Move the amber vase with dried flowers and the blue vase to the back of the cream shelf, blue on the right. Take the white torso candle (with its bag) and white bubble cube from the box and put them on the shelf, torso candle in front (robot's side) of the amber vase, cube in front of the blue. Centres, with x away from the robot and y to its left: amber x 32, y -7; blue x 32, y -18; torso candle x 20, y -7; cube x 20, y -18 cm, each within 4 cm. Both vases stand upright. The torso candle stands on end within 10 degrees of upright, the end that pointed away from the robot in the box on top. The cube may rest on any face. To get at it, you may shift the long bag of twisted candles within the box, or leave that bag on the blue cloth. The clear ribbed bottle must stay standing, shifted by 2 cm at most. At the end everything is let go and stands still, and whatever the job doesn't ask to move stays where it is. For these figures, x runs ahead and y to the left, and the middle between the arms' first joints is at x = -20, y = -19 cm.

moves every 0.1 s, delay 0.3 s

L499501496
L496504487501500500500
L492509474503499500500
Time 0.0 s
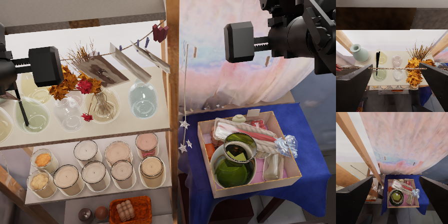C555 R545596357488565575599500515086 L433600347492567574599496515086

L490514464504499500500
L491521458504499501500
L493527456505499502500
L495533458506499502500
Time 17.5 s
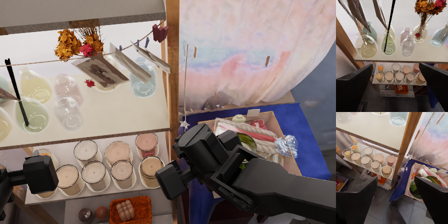C555 R512653327469572562587495549067 L427627313487553583598496518086

R554521530493516497500
R557521526492516497500
R559522521492515498500
R560522515492515500500
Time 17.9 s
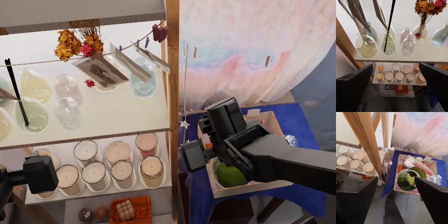C555 R530660339487579560595493531067 L427627313487553583598496518086

R560522508493515501500
R558521503494514502500
R554521499494513502500
R549519496495512503500
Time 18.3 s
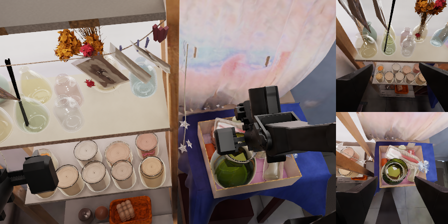C555 R553669346500586552599494510067 L427627313487553583598496518086

R543517493496511503500
R537514492497509502500
R529511492498507502500
R521508494498505502500
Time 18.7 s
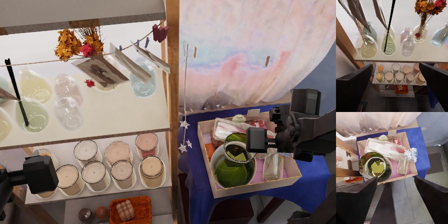C555 R573677344506590544600498491067 L427627313487553583598496518086

R512505496499503501500
R504502499
hold
hold
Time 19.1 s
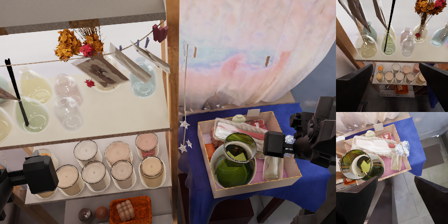C555 R584681341507591541598500482067 L427627313487553583598496518086

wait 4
L500499501
L501497506501502500500
L502491514502504501500
L503487521504506501500
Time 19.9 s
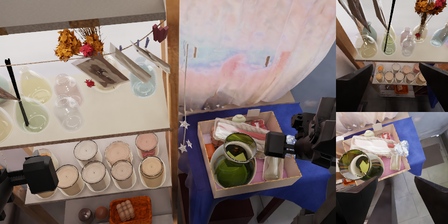C555 R584681341507591541598500482067 L428626313487553584598496518086

L506485528505508500500
L508484534505509500500
L513484540506510501500
L517485544507511501500
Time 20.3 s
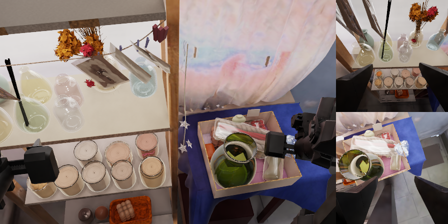C555 R584681341507591541598500482067 L429622319491549587599498511086

L521487547507512500500
L525489549507512499500
L532493550507513499500
L537498548507513499500
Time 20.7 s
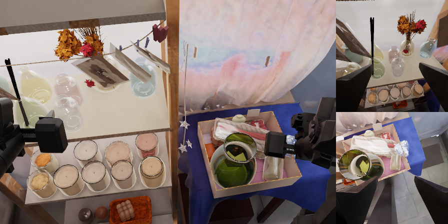C555 R584681341507591541598500482067 L435618335504543590600497497086

L541501545507513499500
L543504541507513498500
L544507536507512497500
L544511530506511498500
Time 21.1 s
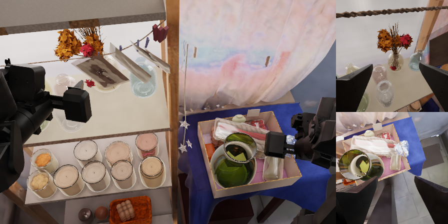C555 R584681341507591541598500482067 L448617354522535591598497478086

L542512523505510498500
L538511518504509498500
L531510513504507498500
L523508509503505499500
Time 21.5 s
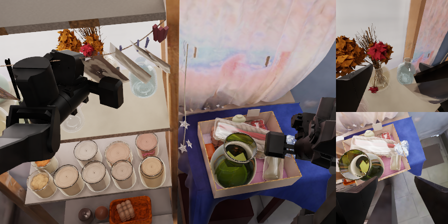C555 R584681341507591541598500482067 L466620367537526589592496462086

L514505505501503499500
L505501502
hold
hold
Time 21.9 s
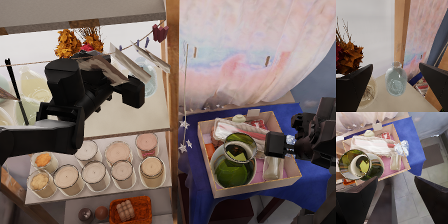C555 R584681341507591541598500482067 L477624371546521586589496454086

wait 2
L503504504500500500492
L505508508500499500492
L506510510500499500491
L505509510500499499494
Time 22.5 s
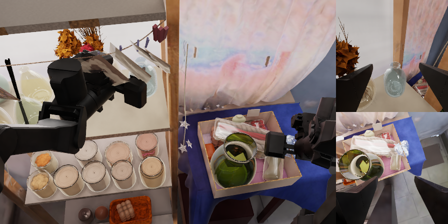C555 R584681341507591541598500482067 L478625371546521586588496453082

L505507511500499499492
L505507510
L504505507
L503504506
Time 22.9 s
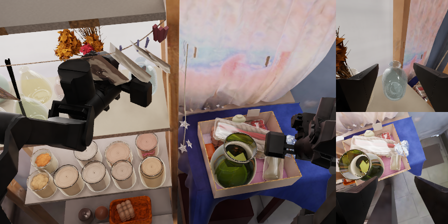C555 R584681341507591541598500482067 L480629375546521586589495454067

L503504507
L503504508
L503502505
L502502504
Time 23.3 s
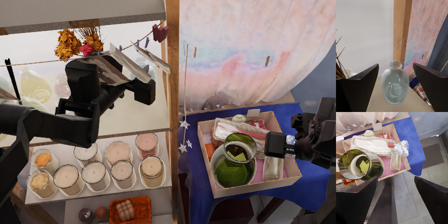C555 R584681341507591541598500482067 L482631378545521586589495454064

L502502505
L502502506
L502502505
L502502504
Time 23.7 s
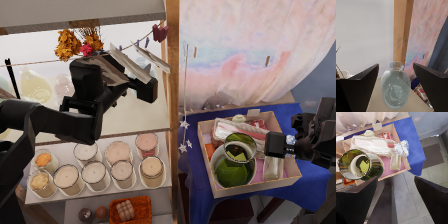C555 R584681341507591541598500482067 L483632380545521586589495454064

L502501503
L502502503
L502502504
L502501504
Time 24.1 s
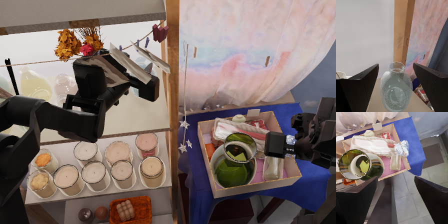C555 R584681341507591541598500482067 L483633382545522586589495454064

L501500502
L500501501
L500501501501500500460
L500500501501500500460
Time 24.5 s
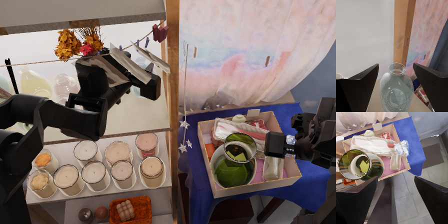C555 R584681341507591541598500482067 L484634383545521587589495454064

L500499500500500500462
L500500500500500500478
L500500500500500500479
L500499500500500500479
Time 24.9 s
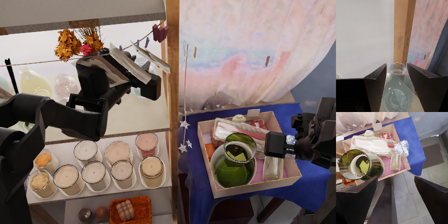C555 R584681341507591541598500482067 L484634383545521587589496454034

L500495500
L500489500
L500491500
L500494500
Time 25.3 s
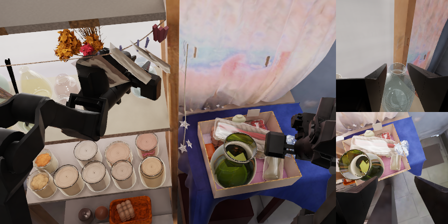C555 R584681341507591541598500482067 L484634383545521587589495455034

L500497500
hold
hold
hold
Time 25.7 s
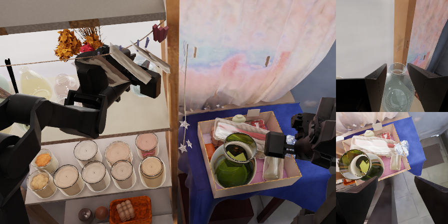C555 R584681341507591541598500482067 L484632383545522586589495455034

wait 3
L496499504502496499490
L493498507503493499490
L492499510502492499490
L493499510501492499490
L495504508500493499490
L498507505500496499490
L499507502
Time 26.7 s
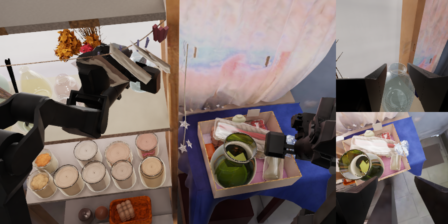C555 R584681341507591541598500482067 L482631386538519591593496462034

L500505501
L500505500
L500504500
L501502500500500500520
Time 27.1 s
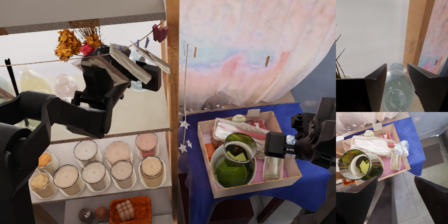C555 R584681341507591541598500482067 L481633388533518593594495467034

L500501500500500500520
L500501500500500500518
hold
hold
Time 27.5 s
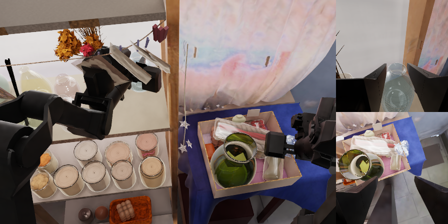C555 R584681341507591541598500482067 L481634388533518593594495467045

hold
hold
hold
L498495491495500502500
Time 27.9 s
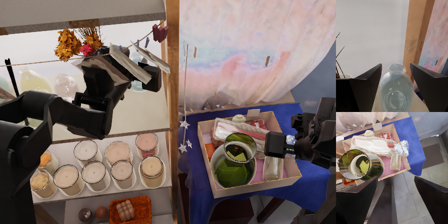C555 R584681341507591541598500482067 L481634388533517593594495467052

L495490482491500503500
L493485478490500503500
L493487478490500504500
L496492487494500503500
L499497496
hold
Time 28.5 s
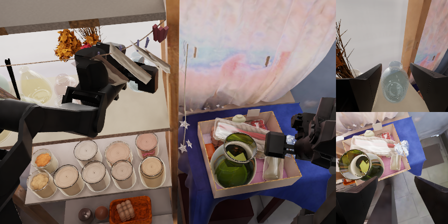C555 R584681341507591541598500482067 L479630382532529590595495468052

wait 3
L498498499
L492495495499499500500
L484491490498498501500
L475487484498497502500
L468485478498497502500
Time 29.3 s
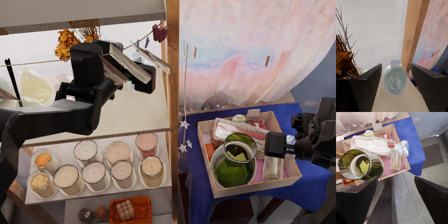C555 R584681341507591541598500482067 L477628380531533589595496468052

L465484472497496502500
L463485465496496502500
L461487459495495502500
L463490453495495502500
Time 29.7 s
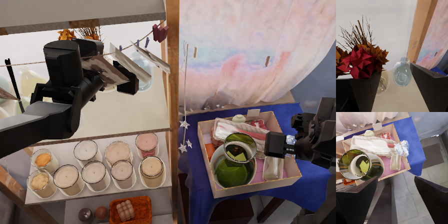C555 R584681341507591541598500482067 L467622373527536589596497473052

L466493449495494502500
L471499446495495502500
L474504445495495501500
L479508447495495500500
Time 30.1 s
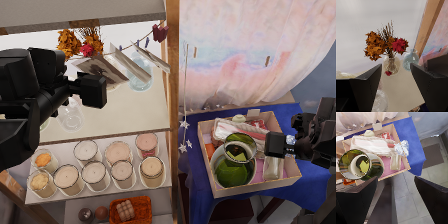C555 R584681341507591541598500482067 L451616357519542589598498480052

L484512449495494500500
L490514453496495500500
L493516458496496500500
L496517464497496500500
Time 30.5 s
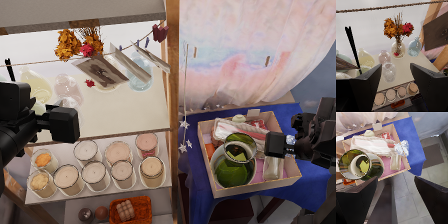C555 R584681341507591541598500482067 L441617336512548587599498488052

L498516471497496499500
L499515477498497499500
L499510484
L500507491499499500500
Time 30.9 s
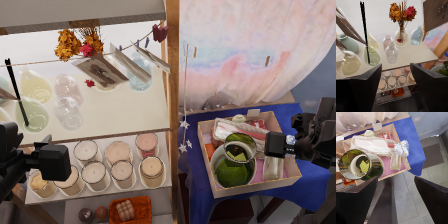C555 R584681341507591541598500482067 L438623320506552585600497494052

L501503496
hold
hold
hold
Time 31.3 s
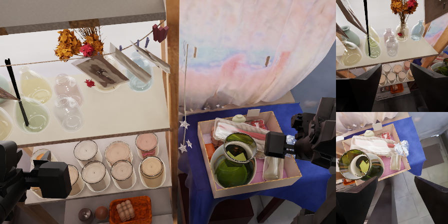C555 R584681341507591541598500482067 L438626314505553585600497497052

hold
R501502501
R503505507498500501500
R504510514496500503500
R506516519494499504500
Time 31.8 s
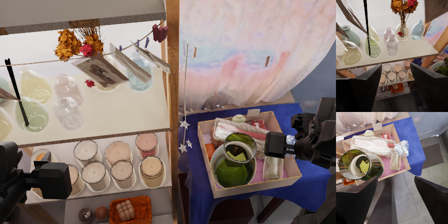C555 R584681341507591541598500482067 L438626314504553585600497497052

R507522522493498504500
R508529525492498504500
R508535525492498505500
R508540524492499505500
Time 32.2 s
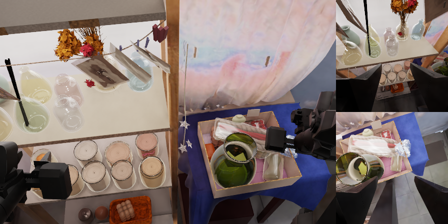C555 R586686347503594535598503482067 L438626314504553585600497497052

R505543520491498505500
R505545517491498505500
R503545512491499505500
R501541508493499505500
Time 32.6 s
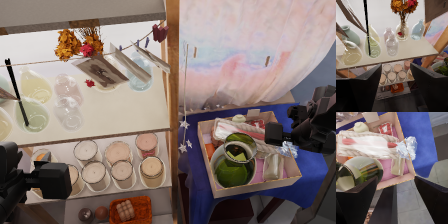C555 R589701356496597524598508484067 L438626314504553584600497497052

R500535505494499504500
R499528503495499503500
R500517502497500502500
R500507500
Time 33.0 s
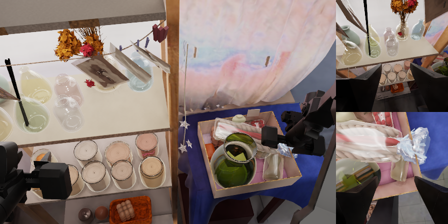C555 R590718361489599513598513485067 L438626314504553584600497497052

hold
hold
hold
hold
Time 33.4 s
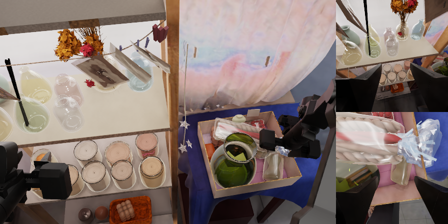C555 R590723361487599509598515485067 L438626314504553584600497497052

R501506500500500499495
R502512499500499499495
R504514499500500500493
R504514499
R504514500500500499492
R503515500500500499495
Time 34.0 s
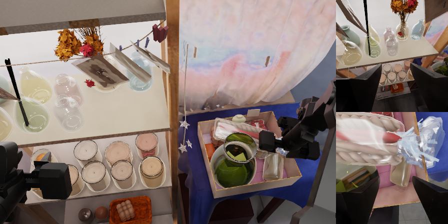C555 R590726361487599509598515485060 L438626314504553584600497497052

R503515500500500499495
R503514500
R502515500
R501514501
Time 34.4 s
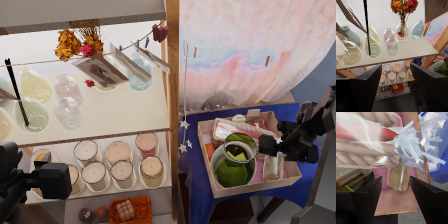C555 R592732361487599509598514485050 L438626314504553584600497497052

R500515500
R500514501
R498514501501499502500
R496513501501498504500
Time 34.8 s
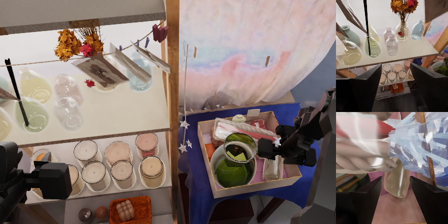C555 R592738361488599509598514485050 L438626314504553584600497497052

R495511502501495505495
R495509501501493506495
R497505500500495504500
R499503500
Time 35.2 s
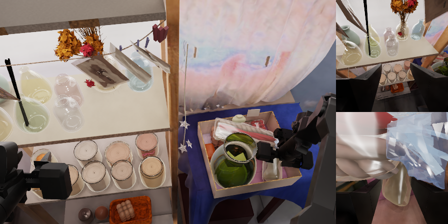C555 R591743361484598510598517487048 L438626314504553584600497497052

hold
R500501501
R499501500500500500469
R500501500500500500469
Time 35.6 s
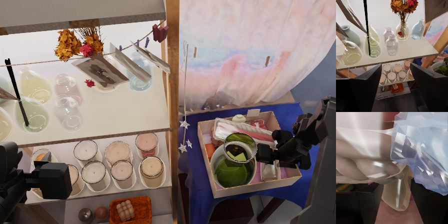C555 R590745361479597509597522492043 L438626314504553584600497497052

R500501500500500500473
R500501500500500500474
R500500500501500500474
R500500500501500500474
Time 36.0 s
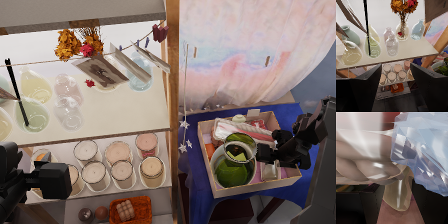C555 R590745361479597509597522492038 L438626314504553584600497497052

R500491496
R501480493
R501470493
R501464497
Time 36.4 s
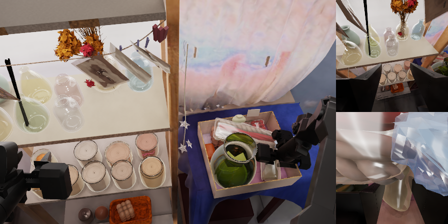C555 R590745361479597509597522492038 L438626314504553584600497497052

R500462499
R500461500
R500459500
R500459499
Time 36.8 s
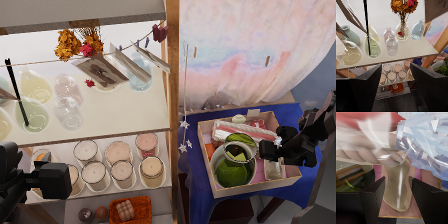C555 R590733359479597509597522492038 L438626314504553584600497497052

R500475500
R500492500
hold
hold
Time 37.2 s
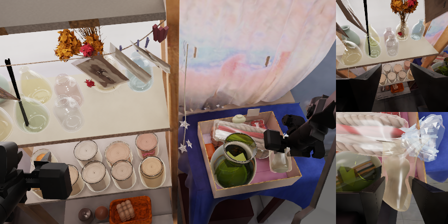C555 R590718359479597510597522492038 L438626314504553584600497497052

hold
R489483491504497496490
R478466482508494492490
R472457478510492490490
R473457479510492490490
R471458480510493492490
